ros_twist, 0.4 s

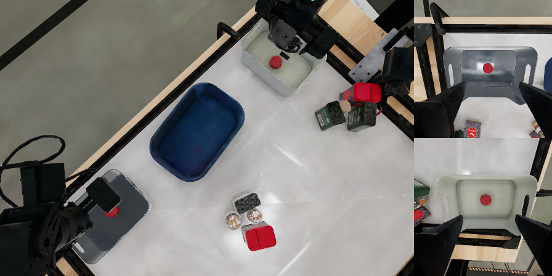R 245 -311 137, -2 0 -100, 100 8 -2, 78. L 261 277 141, 7 1 -100, 0 -100 -1, 79. Camera 140 48 755, 11 -10 -99, -70 -72 -1

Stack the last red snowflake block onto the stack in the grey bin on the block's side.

right_twist: {linear: {x: -0.003, y: 0.000, z: 0.002}, angular: {x: 0.00, y: 0.00, z: 0.00}}
right_gripper: {position: 0.080}
left_twist: {linear: {x: 0.000, y: 0.000, z: 0.000}, angular: {x: 0.00, y: 0.00, z: 0.00}}
left_gripper: {position: 0.080}
